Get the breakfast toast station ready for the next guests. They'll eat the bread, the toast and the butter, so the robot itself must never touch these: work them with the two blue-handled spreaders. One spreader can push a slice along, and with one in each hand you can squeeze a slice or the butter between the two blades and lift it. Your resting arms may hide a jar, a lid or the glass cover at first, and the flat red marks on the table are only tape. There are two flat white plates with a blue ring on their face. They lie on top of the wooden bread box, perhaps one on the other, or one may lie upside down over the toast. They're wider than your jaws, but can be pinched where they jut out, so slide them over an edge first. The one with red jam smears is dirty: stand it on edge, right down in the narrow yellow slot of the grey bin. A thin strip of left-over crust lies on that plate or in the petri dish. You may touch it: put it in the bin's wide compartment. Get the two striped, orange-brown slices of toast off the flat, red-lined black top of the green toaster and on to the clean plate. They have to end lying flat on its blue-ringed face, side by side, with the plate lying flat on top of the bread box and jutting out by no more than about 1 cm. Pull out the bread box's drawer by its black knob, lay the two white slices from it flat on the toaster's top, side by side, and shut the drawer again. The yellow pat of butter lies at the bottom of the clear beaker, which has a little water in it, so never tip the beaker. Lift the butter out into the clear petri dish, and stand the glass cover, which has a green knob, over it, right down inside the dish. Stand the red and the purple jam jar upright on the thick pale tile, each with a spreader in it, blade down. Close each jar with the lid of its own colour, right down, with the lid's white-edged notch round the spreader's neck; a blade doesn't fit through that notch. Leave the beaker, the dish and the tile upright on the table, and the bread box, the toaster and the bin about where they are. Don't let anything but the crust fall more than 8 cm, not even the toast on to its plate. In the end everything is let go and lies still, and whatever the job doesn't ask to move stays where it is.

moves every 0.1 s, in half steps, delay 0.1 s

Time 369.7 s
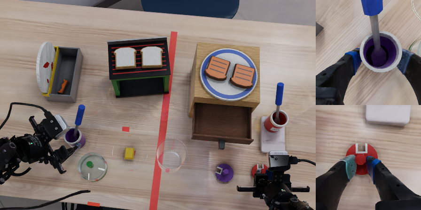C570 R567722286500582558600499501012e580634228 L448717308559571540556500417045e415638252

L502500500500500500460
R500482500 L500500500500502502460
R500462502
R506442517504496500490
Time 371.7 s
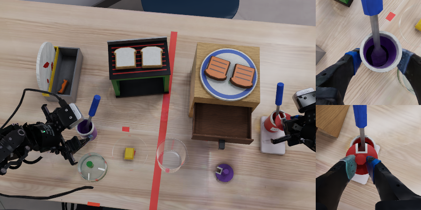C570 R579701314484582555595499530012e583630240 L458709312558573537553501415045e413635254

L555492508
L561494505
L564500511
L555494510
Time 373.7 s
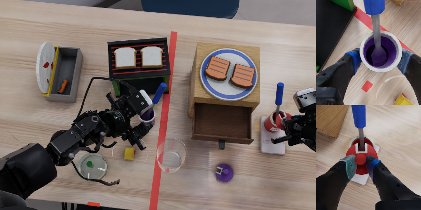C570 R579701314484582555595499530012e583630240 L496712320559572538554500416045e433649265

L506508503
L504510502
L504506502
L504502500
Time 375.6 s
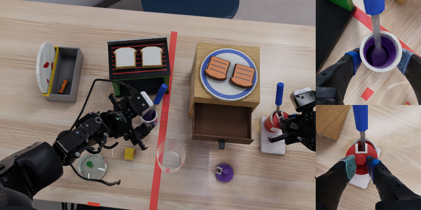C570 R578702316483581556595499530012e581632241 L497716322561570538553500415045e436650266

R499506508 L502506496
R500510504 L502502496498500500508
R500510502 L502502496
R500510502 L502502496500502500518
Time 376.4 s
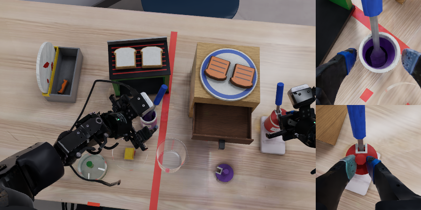C570 R577704319484581556596499529012e580634244 L497717321561569538553500415062e435649266

R500504496 L472462481
R500504496 L461450474
L461450472
L455470461500500500492
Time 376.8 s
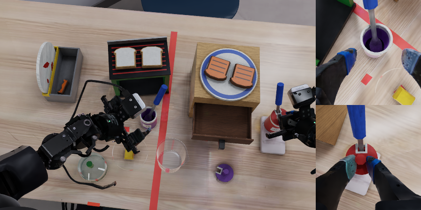C570 R577704319484581556596499529012e580634244 L492710317561570537552499415062e428646263

L448486456502500500492
L446496450500500500495
L444496452500500500491
L444494454500498500492
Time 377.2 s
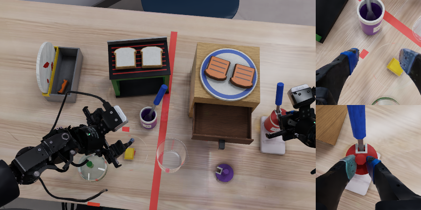C570 R577704319484581556596499529012e580634244 L480707307561570537552499415051e417639256

L442496450498498502495
L444496450498500502491
L444496450500500500491
L446498452500498500495
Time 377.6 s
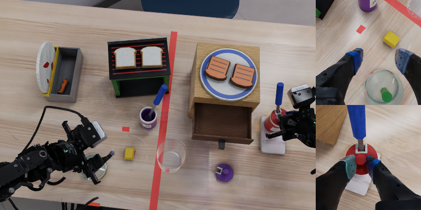C570 R577704319484581556596499529012e580634244 L469706298561570537553499415040e411632251

L464500468
L470500471498500502492
L473498473500500500492
L466502470500500502495
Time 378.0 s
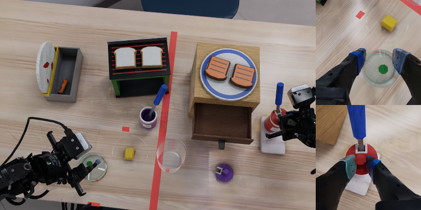C570 R577704319484581556596499529012e580634244 L462706292560570538553499415032e408626248

L473502475
L475502479
L480500484
L480502486
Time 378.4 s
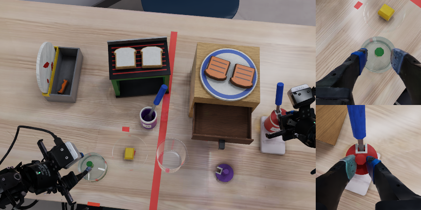C570 R577704319484581556596499529012e580634244 L459706289561570538553500415032e406623247

L483502490
L489508491
L491514495
L494516497
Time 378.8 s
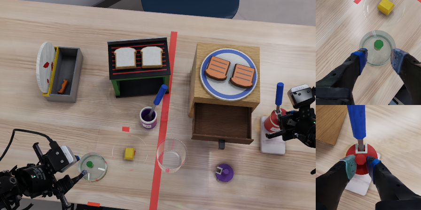C570 R577704319484581556596499529012e580634244 L456707287560570538553500415032e406622247

L498510496
L498504496
hold
hold
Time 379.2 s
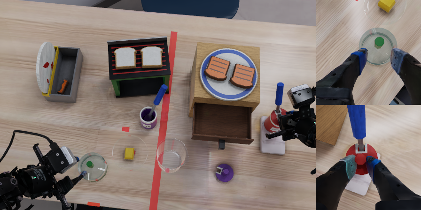C570 R577704319484581556596499529012e580634244 L456708286560570538553500415032e407624247

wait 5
R500500500500502500514 L507510505
L515520510
R502500500500500500511 L522522514
R502496504 L518518516
R500496504 L514514513
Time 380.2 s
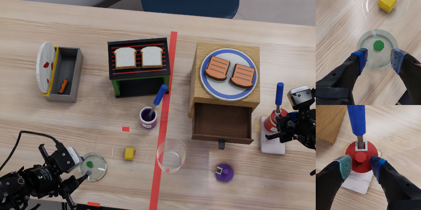C570 R578705318485582556596499528025e580634243 L459712288560570538554501416032e408628247

R498496504 L511512509
R505472491 L507506505498502500483
R509448477 L504502504498502500483
R499452456508506503500 L500500504500500500476
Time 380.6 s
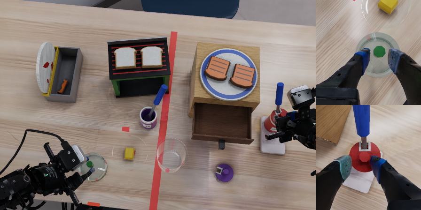C570 R577702317483581556596500529025e581632241 L460713289560571538553500415020e409630247

R479472442517510506500 L500498502500500500484
R475494455509504505500 L500500502500500500487
R471500457511504505492 L502498502500500500487
R471496455523514505492 L500498502500500500487
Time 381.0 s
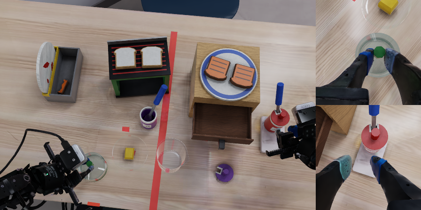C570 R575697308484576563597501524023e585625232 L460713289560571538553500415014e409630247

R462510436519512508495
R452510437519510506493
R457504443523514503493
R453506445519512504500
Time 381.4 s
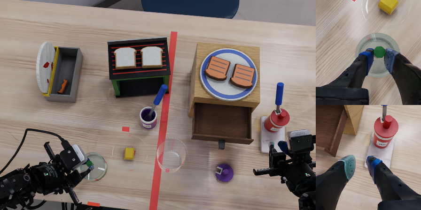C570 R567697297489561578599500513011e585623226 L460713289560571537553500415014e409630247

R448506454520514502500 L502486500
R437504461526516499500 L502472500
R444504468520512500500e465548462 L502468500
R442504485520512500495e455556463 L514466513498500500490
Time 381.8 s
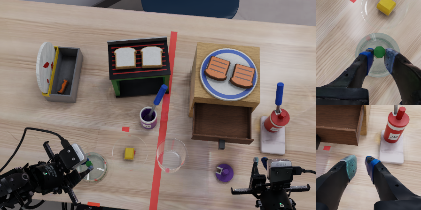C570 R557698290496550587600499505011e582629221 L460711289560572536552499415014e408628248

R440500503526516497495 L523464523494500501490
R442502505522514497500 L528462529496502496490
R453506512518512498500 L543466537
R457504525520512500500 L555474538498498498490
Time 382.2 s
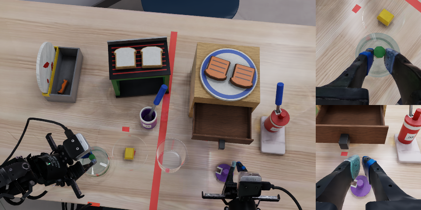C570 R545699289504536593600499496003e571640216 L463706292558575533553497415014e408626249

R455506525518510502500e431550492 L563472541499496494490
R478512521510506499500e449532494 L570480528505500493490
R502518516 L573490520512500497490
R510518515 L577496507511502495490
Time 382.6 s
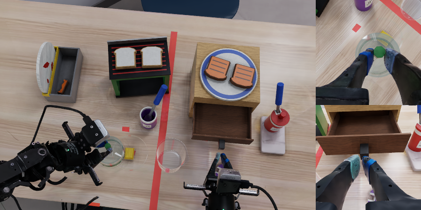C570 R537700294509526596600500491003e561649215 L474703298558574534554497416014e411631251

R505506524 L555508502507502495490
R503502528 L530522500
R504500538e487510510 L508518503
R506500548e484514514 L502506504e505510491
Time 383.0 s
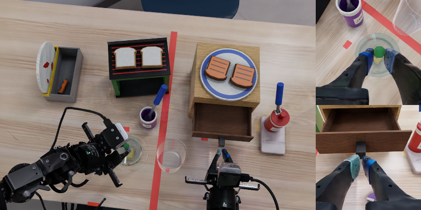C570 R538701299509526596600499491003e560650218 L484705298559572536553499415014e415638252

R508498551 L502498504e503506492
R510498551
R508498533
R507498529
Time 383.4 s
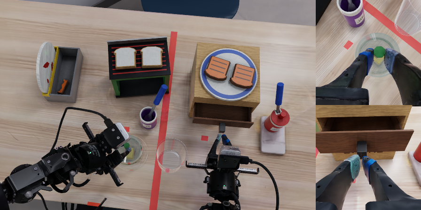C570 R539701307509526596600499491003e558652222 L484705299559572537553500415014e415639252

R505500530
R506498532
R505498524e487506508
R504498520e486506504
